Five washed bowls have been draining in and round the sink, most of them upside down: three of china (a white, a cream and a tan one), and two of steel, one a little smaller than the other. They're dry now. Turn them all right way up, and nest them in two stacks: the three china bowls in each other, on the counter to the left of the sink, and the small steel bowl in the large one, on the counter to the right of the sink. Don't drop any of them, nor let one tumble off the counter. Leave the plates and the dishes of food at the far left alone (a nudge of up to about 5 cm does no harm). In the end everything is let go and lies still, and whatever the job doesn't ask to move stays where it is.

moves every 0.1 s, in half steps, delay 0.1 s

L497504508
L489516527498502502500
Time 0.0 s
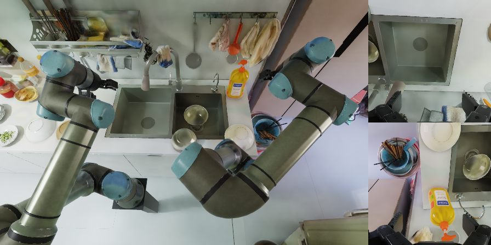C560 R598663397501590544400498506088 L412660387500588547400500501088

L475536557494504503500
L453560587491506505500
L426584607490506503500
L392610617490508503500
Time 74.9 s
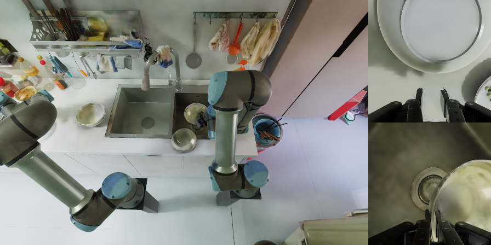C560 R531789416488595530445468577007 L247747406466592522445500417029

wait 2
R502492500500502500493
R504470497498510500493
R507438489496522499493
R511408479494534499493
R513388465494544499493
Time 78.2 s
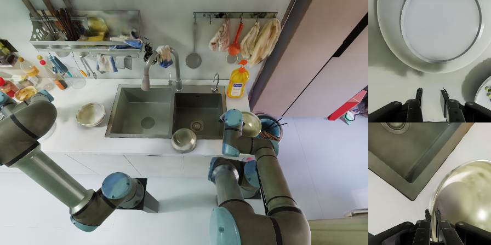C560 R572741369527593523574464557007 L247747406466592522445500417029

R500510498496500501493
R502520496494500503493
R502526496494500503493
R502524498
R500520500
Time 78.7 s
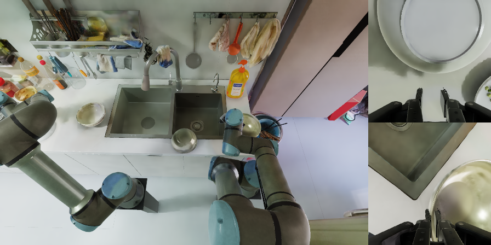C560 R572745368525595520574467559007 L247747406466592522445500417029

R500518502
R500510502500500500515
R500504500500500500515
R500500500500500500515
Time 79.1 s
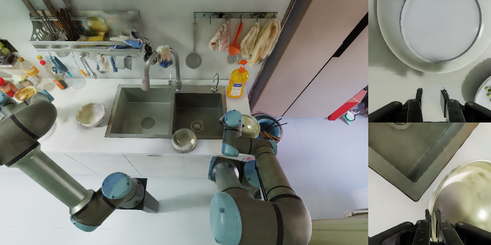C560 R572747369525595520574467559016 L247747406466592522445500417029

R500500500500500500506
hold
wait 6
R496490498
R495480495
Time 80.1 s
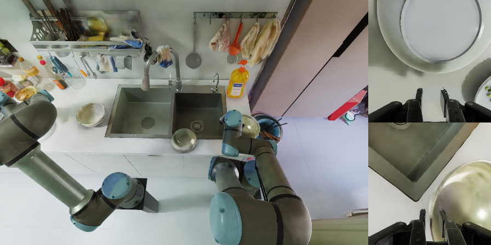C560 R572747368525595520574468559022 L247747406466592522445500417029

R493470493
R493470495
R497470496503500508506
R502470496504498515506
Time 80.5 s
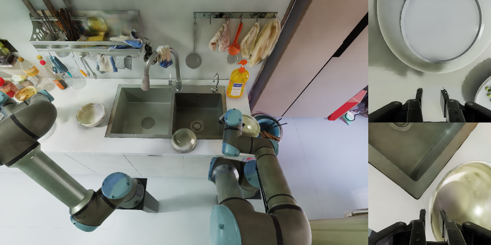C560 R571742367525595520574468559023 L247747406466592522445500417029

R511476495505496523510
R514480498503494525505
R512490500502498516500
R506494501501500508500
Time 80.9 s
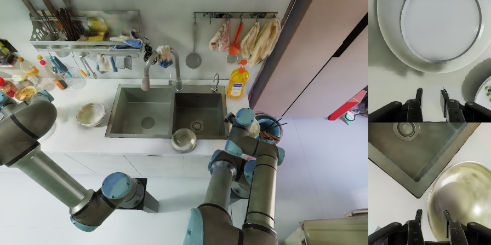C560 R573738367511597523577477560033 L247747406466592522445500417029

hold
hold
hold
hold
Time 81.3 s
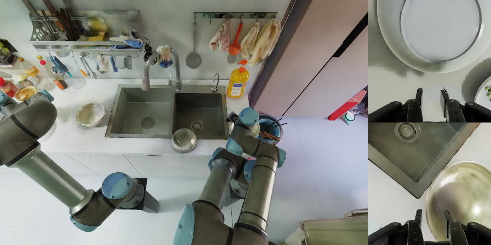C560 R573738367510597523577478559033 L247747406466592522445500417029

R507494505500504500500
R530480516500520502500
R569462531497542506500
R613444545496566512500
R655436550496584516500
R694432547496602516500
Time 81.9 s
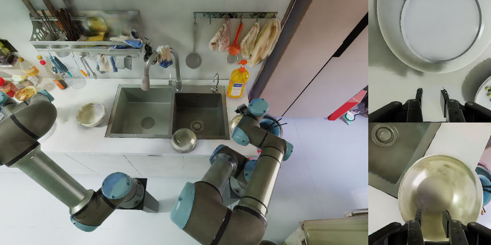C560 R586731372512598518592482536033 L247747406466592522445500417029

R730436531496612516500
R761444505496620518500
R784458472498622518500
R790476436498622518500
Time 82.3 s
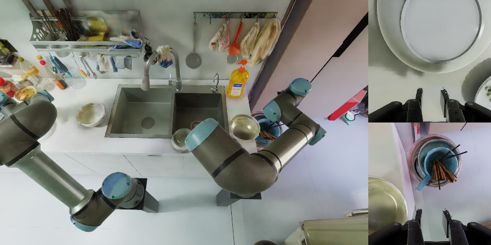C560 R628720377511599508594492468033 L247747406466592522445500417029

R783492403498618516500
R760508374498610514500
R726518359498600512500
R681526360499584510500
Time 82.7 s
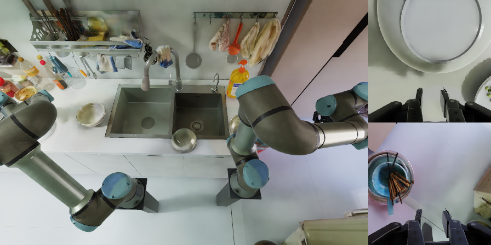C560 R682719356504600501543499410033 L247747406466592522445500417029

R634524382499564508500
R581518422499538506500
R535508464500516502500
R507502491
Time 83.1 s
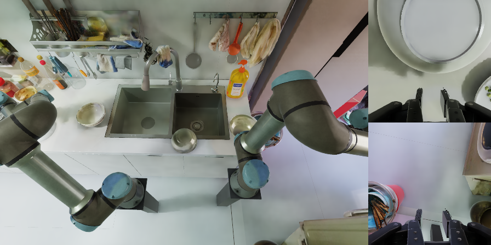C560 R700722340500600500514500401033 L247747406466592522445500417029

hold
hold
hold
L500506498500500500514
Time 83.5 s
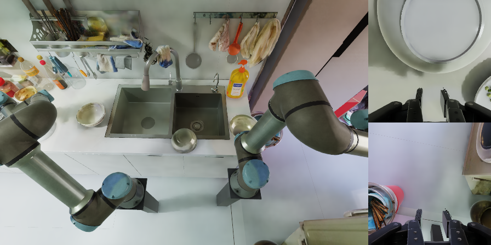C560 R700722340500600500514500401033 L247747406466592522445500417029

L501510496500500500514
L501514494500498500513
L501516492
L501514492
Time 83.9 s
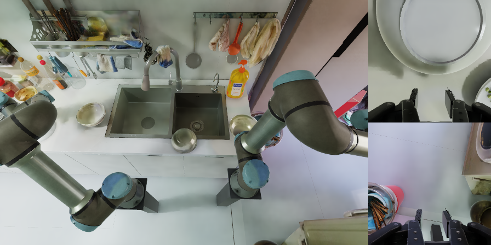C560 R700722340500600500514500401033 L248748405466591522445500416043

L501512492500498500511
L501512492500498500511
L501512492500498500510
L501510494
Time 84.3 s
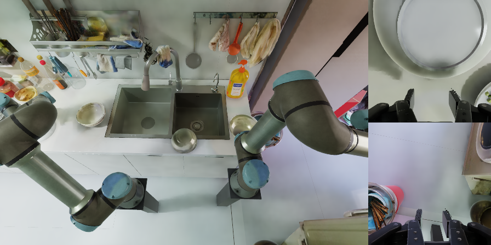C560 R700722340500600500514500401033 L248750404466591522446500416054

L501510494
L499510494
L499510494
L501510494
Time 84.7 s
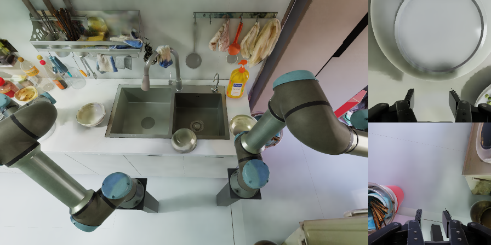C560 R700722340500600500514500401033 L248751404466591522446500416054

L501510496
L501510494500498500506
L499508496500498500506
L501508494500498500506
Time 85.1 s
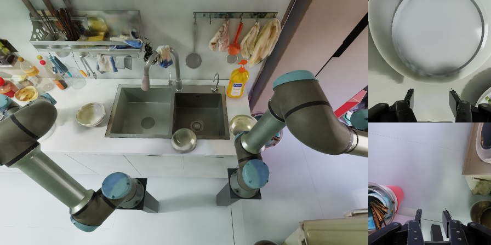C560 R700722340500600500514500401033 L248752403466591522446500416057

L501506496
L501508494
L499508496
L499508494
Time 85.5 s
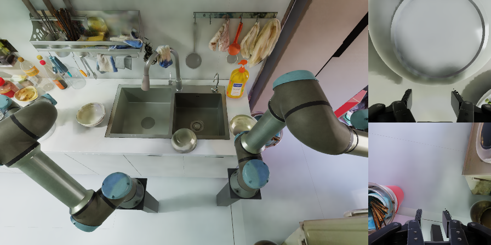C560 R700722340500600500514500401033 L248753403466591522447500415060

L501506496
L501504496
hold
hold
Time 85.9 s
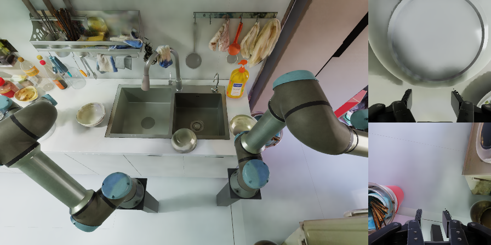C560 R700722340500600500514500401033 L248753402466591522447500415060

hold
L507502493
L514500486
L523498481
L522492483
L524494485
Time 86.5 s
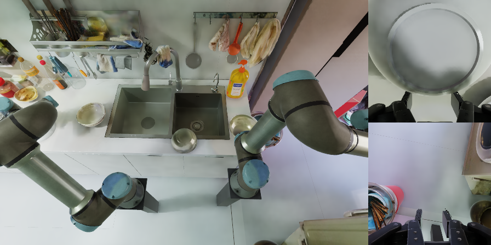C560 R700722340500600500514500401033 L252754399466591521447500415060

L524496487
L526494487
L526496487
L528494487
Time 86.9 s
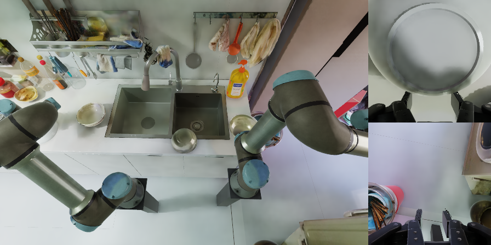C560 R700722340500600500514500401033 L255754397466591521447500415060

L526496487
L526494487
L526494487
L528494487
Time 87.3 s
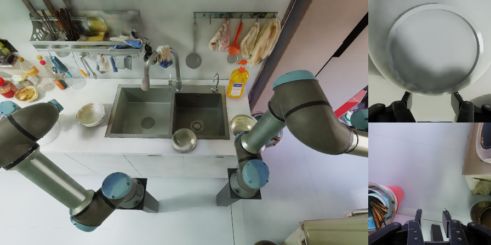C560 R700722340500600500514500401033 L260754394466591521447500415060

L526494487
L526496487
L526496487
L528496487
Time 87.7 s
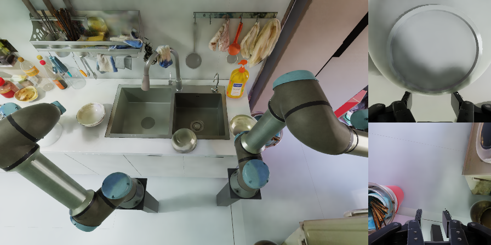C560 R700722340500600500514500401033 L265754391466591521447500415060

L526494487
L526494487
L526496487
L526496487
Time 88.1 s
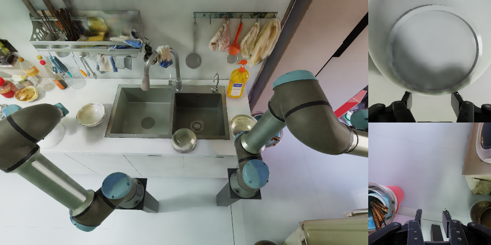C560 R700722340500600500514500401033 L269754388466591521447500415060

L526496487
L526494487
L526496487
L526496487
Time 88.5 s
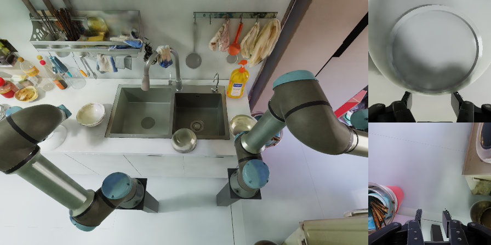C560 R700722340500600500514500401033 L274754386466591521447500415060

L526496487
L526496487
L526496487
L526496487
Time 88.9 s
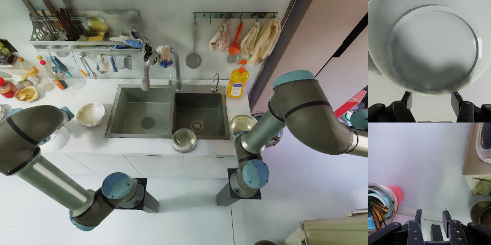C560 R700722340500600500514500401033 L278754383466591521447500415060

L526496485
L526496487
L526496487
L528496487
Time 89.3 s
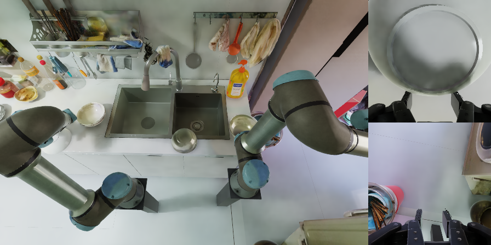C560 R700722340500600500514500401033 L283754380466591521447500415060

L526496485
L526496485
L526496487
L526496487
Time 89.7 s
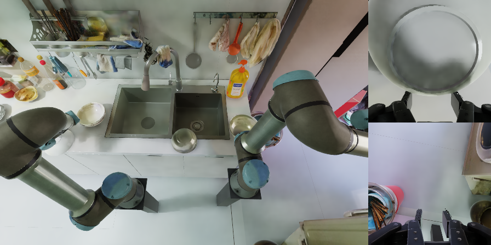C560 R700722340500600500514500401033 L287754377466591521447500415060

L526496487
L526496487
L526496487
L526496487
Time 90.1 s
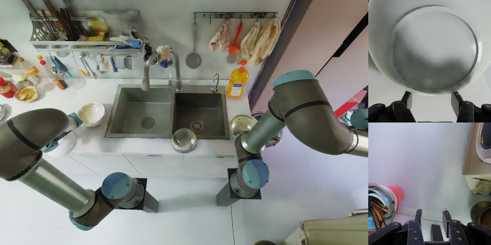C560 R700722340500600500514500401033 L292754375466591521447500415060

L526496487
L522496489
L517496492
L508486497
